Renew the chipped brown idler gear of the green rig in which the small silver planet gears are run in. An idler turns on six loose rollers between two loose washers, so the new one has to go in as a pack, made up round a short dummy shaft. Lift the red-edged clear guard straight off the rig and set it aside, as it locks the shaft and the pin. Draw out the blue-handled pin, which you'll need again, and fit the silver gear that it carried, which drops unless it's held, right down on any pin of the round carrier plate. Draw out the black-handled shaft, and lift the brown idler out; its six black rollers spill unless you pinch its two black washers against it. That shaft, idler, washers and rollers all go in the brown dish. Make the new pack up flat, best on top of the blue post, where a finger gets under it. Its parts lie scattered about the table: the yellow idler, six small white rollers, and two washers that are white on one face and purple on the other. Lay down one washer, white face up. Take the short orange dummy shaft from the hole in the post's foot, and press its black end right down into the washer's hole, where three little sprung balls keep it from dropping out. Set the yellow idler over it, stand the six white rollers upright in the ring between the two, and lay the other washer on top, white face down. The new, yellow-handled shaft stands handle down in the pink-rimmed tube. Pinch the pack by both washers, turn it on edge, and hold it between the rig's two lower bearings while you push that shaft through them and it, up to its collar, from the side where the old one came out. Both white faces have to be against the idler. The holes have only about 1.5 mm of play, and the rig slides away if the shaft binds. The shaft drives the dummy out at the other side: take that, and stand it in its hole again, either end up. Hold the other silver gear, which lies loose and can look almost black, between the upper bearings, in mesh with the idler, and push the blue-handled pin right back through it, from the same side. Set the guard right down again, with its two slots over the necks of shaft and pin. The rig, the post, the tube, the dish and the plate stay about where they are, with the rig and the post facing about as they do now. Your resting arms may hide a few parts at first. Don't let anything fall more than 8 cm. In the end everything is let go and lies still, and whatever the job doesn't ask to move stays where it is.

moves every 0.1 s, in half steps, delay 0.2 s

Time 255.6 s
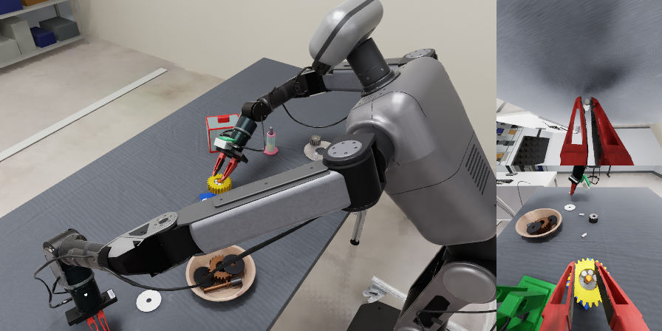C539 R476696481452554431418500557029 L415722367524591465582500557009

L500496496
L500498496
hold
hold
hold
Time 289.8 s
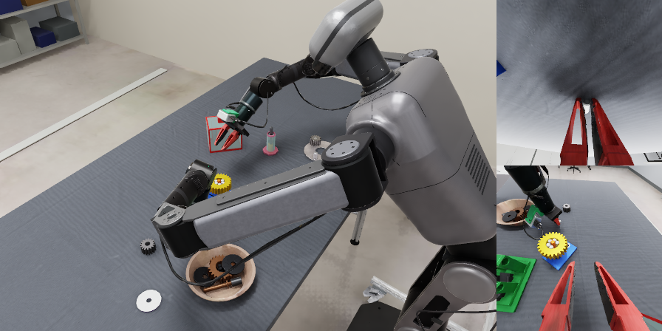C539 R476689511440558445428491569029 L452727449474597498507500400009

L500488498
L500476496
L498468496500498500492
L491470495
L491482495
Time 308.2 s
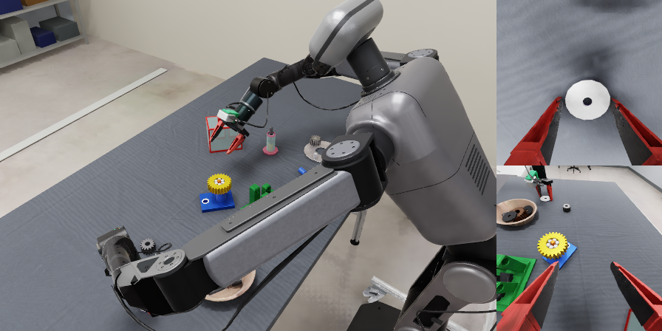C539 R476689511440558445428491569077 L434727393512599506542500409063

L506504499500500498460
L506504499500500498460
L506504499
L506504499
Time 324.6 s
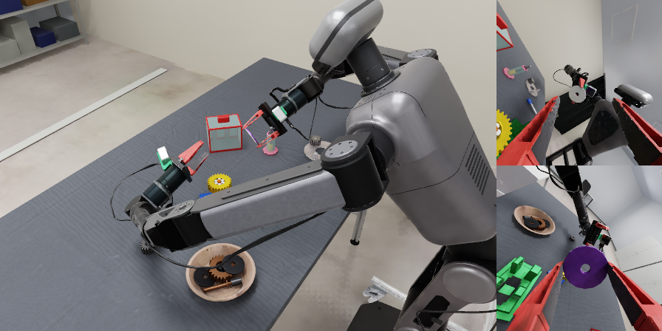C539 R501664488425531442439434543063 L460665474565463567500412452075

L472486487498494504500
L491494495
L496498498
hold
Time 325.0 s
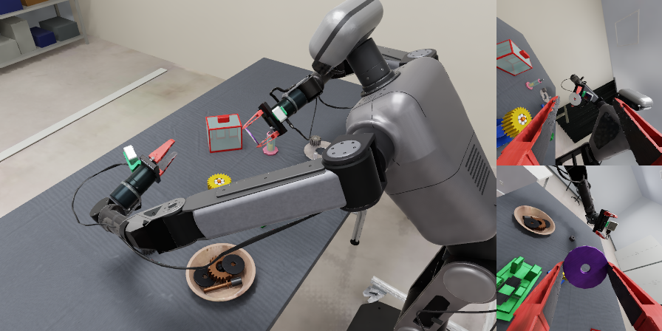C539 R501664488425531442439434543063 L448659467560469574512412453075

hold
R490508503499502494490
R461534508500510482490
R425564512500522464490
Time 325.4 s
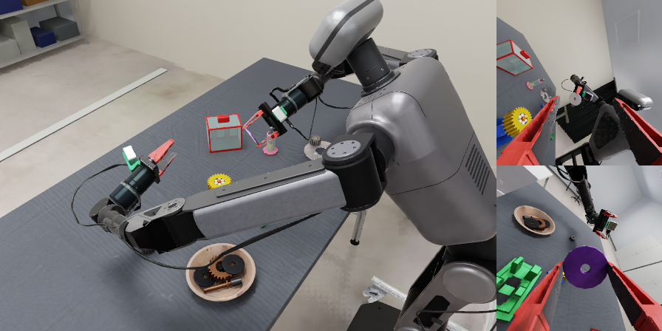C539 R501664488425532442438435544063 L447659467560469574512412453075

R404582502501528450490
R404588486502530443490
R416588471504530439490
R437576456506526439490
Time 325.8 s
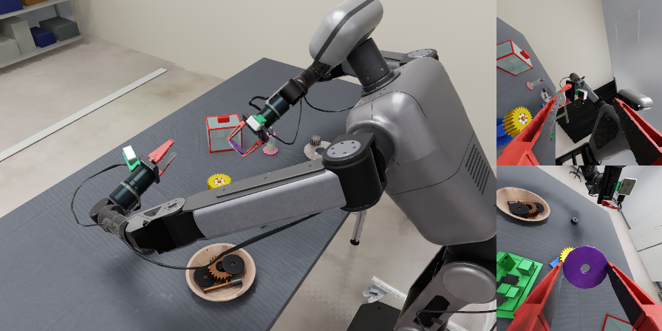C539 R485681492430558458430458558063 L447659467560469574512412453075

R459556450506520445490
R477536450506514457490
R488518463503508476490
R494504479501502490490
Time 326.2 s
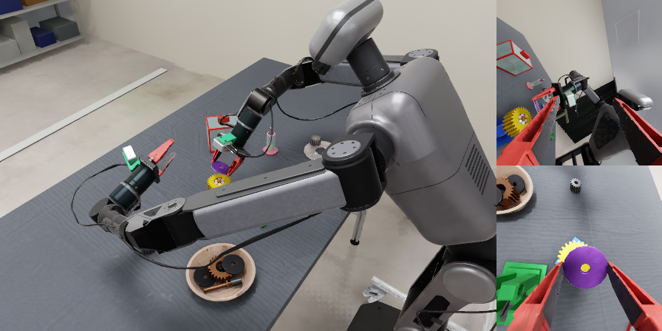C539 R477694487449581470430481569063 L447659467560469574512412453075

R497498492
R498498502
R498498504
R498498504
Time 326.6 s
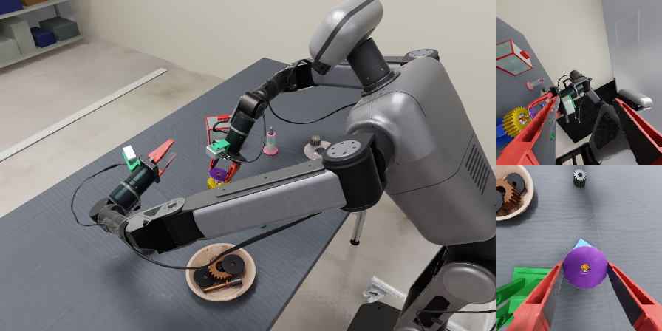C539 R476696483455585471430487570063 L447659467560469574512412453075

R498498502
R500498502
hold
hold
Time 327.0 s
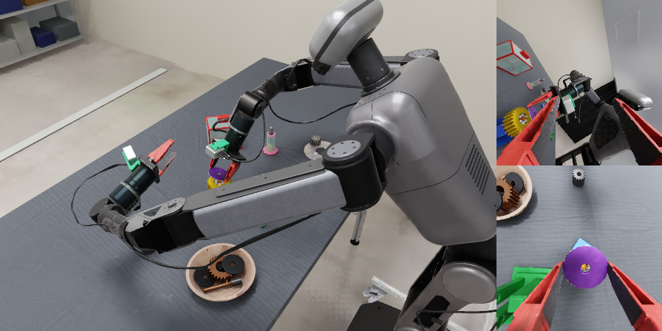C539 R476696483455585472430487570063 L447659467560469574512412453075

R498508502503504490490
R497522508511512469490
R496520500513516452490
R498506484508512461490
R496496478504504483490
R499500488
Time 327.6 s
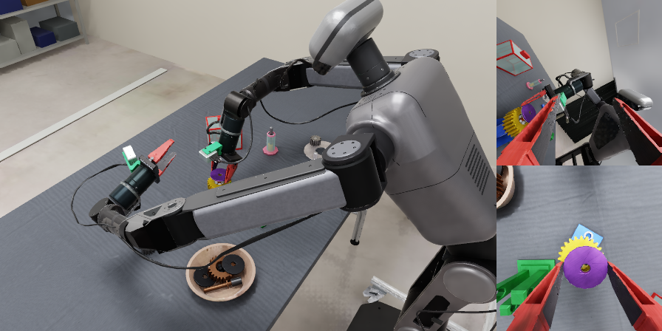C539 R477700486475595481436498576063 L447659467560469574512412453075

R500502496
hold
hold
hold
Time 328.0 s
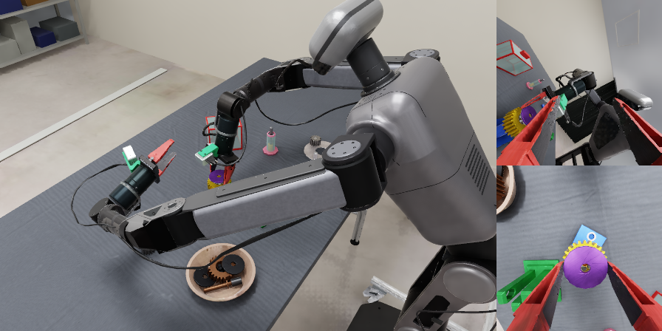C539 R476699485479596482436500577063 L447659467560469574512412453075

R500504498
R500506498
R500508498
R500508498
R502510498
R500510498
R500510498
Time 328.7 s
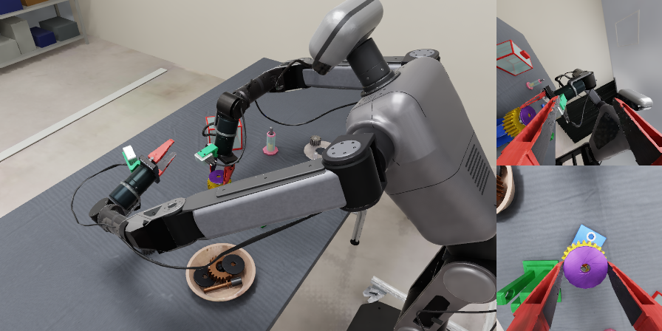C539 R476700485479596482436500577063 L447659467560469574512412453075

R500506498
R500504498
hold
hold
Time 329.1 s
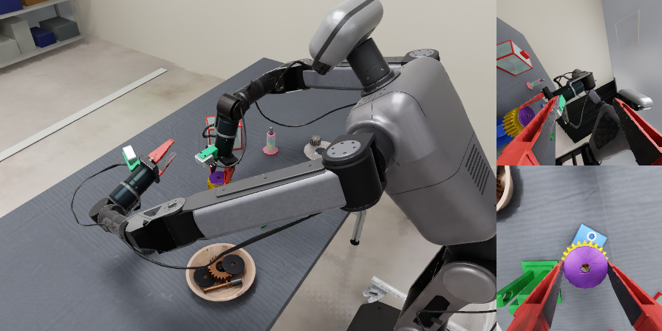C539 R476701485479596483436500577063 L447659467560469574512412453075

R500504498
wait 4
R500502500500500502490
R502504500
R504506502
R502506502
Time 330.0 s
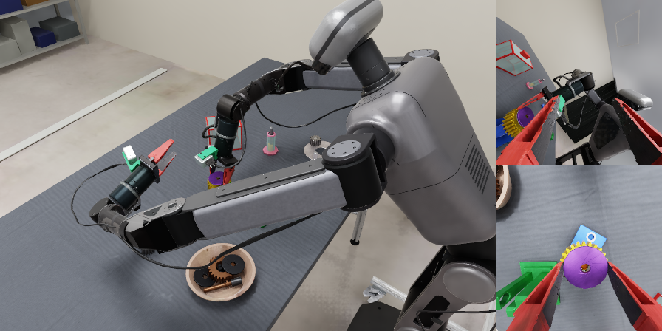C539 R476701484478596483436499577063 L447659467560469574512412453075

R502504502
R500504502
R498504504
R500506504
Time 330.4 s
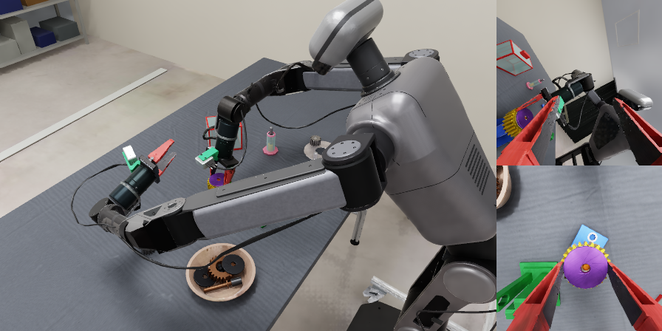C539 R476702484478596482436499577063 L447659467560469574512412453075

R500504504
R500502502
hold
R500502504
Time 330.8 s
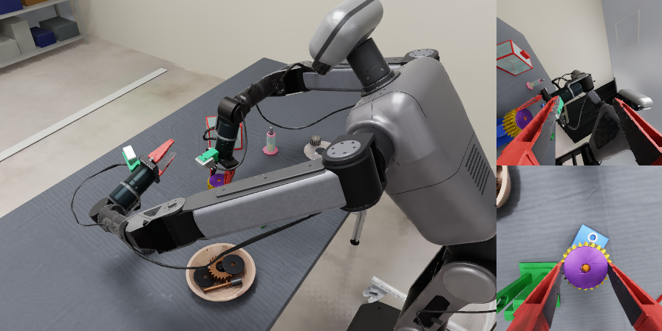C539 R476703484478596482436499577063 L447659467560469574512412453075

R500502504
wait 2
R502502500
R504502500500500502490
hold
R504502502
R502502502
R502502502
R502502502
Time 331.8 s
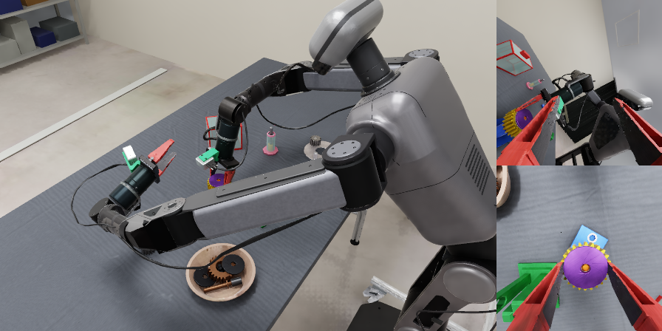C539 R476703484477596482436498576063 L447659467560469574512412453075

R502502502
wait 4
R502502504
R505502506
R505502506
R502502504
hold
hold
R502502500500500498514
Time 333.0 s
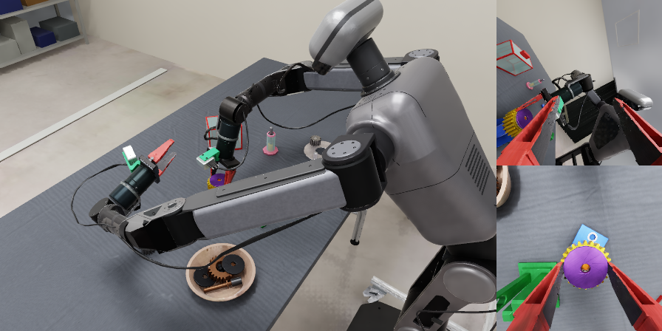C539 R477703484477596482436499577063 L447659467560469574512412453075

R502502500500500498512
R500502500500500498509
hold
hold
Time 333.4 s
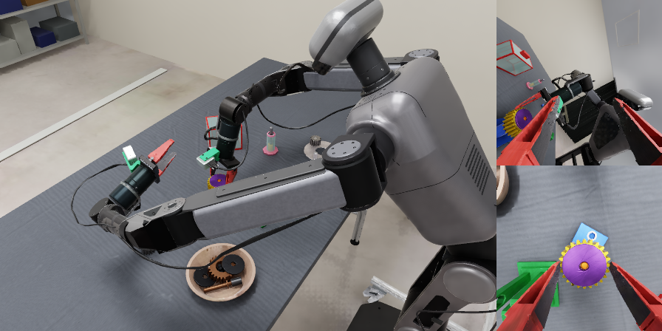C539 R477703485477596483436499577073 L447659467560469574512412453075

hold
R500486498
R500476500
R500464502
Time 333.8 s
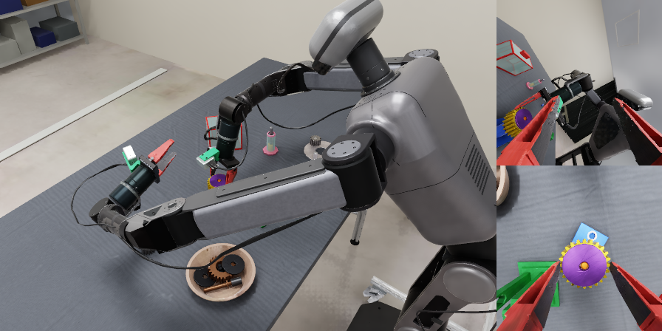C539 R477703485478596482436500577073 L447659467560469574512412453075

R498456502
R493454509
R493456509
R495466507
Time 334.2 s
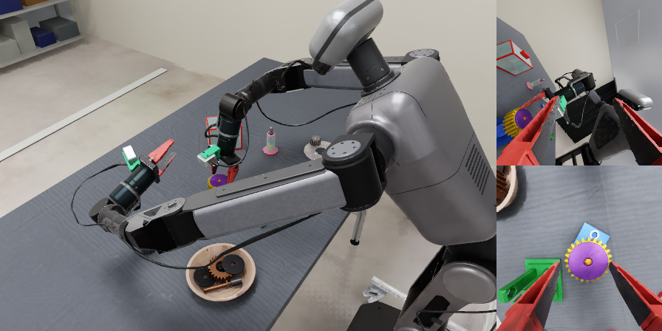C539 R478699484479596481436501577073 L447659467560469574512412453075

R494476505
R494484505
R494486505
R494486505
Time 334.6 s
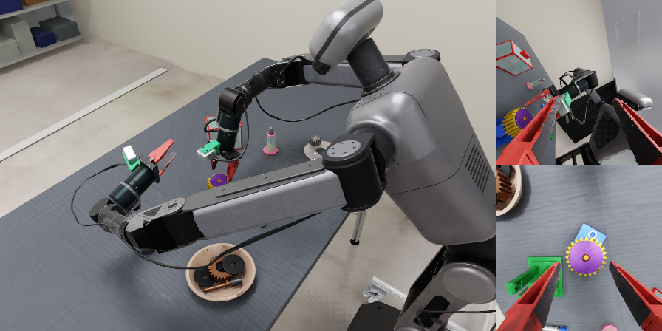C539 R478696485479596482436501577073 L447659467560469574512412453075

R494486505
R496490502
R498496502
hold
hold
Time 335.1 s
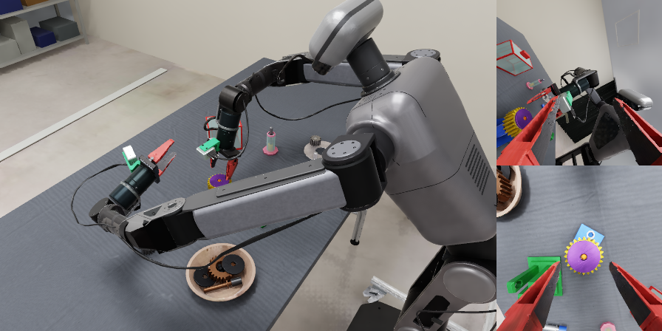C539 R478695485478596482436500577073 L447659467560469574512412453075

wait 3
R503500510
R513502543
R525506588
R540510635498500500500
R560510665
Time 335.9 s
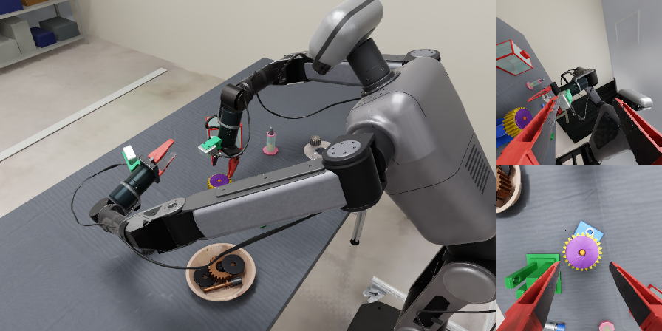C539 R480695492478596481435500576073 L447659467560469574512412453075

R579508681496504500500
R596504683
R609500676496506502500
R615494659496506504500
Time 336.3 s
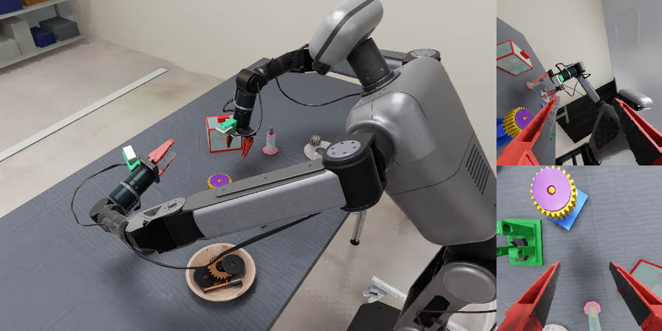C539 R492696518479595479432501574073 L447659467560469574512412453075

R613492637499506506500
R600492610499506506500
R581492578498506504500
R551494547
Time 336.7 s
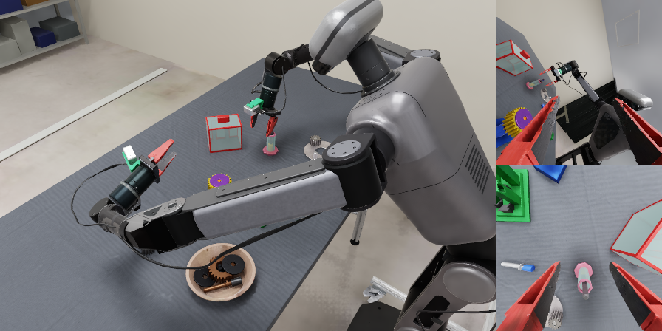C539 R512695546475594477433501574073 L447659467560469574512412453075

R522498520
R502498502
R498500498
hold
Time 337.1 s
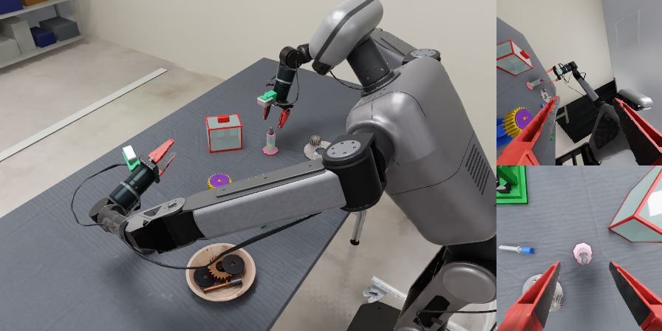C539 R522694554473594477435500576073 L447659467560469574512412453075

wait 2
R496520496
R494554497
R493570495
R499548492
R499518494
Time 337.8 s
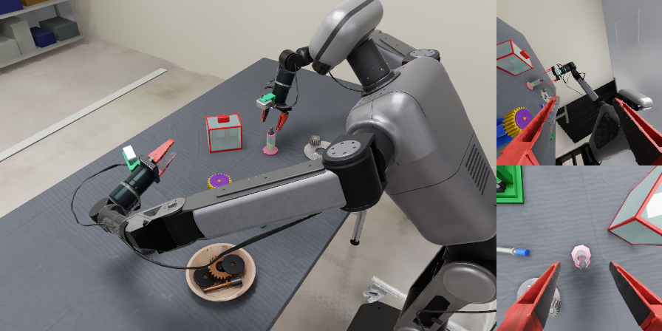C539 R520700554473593477435500576073 L447659467560469574512412453075

R500504498
hold
hold
R500504500
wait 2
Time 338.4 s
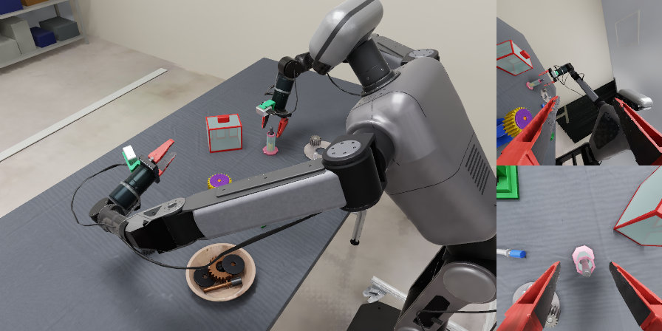C539 R521703554473593477435500576073 L447659467560469574512412453075

hold
R498500500500498500460
R498500500500498500460
R500500500500500500460
